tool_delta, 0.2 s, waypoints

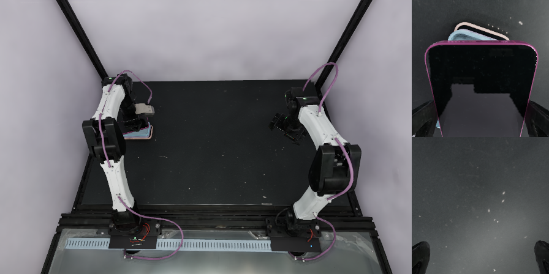R 301 815 498, 0 99 16, 81 10 -58, 93. L -345 839 587, 0 100 -1, 30 -1 -95, 71. Camera 940, -3 86 52, 100 3 0

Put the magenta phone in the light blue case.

R500499500501500501499 L481485497502499531459
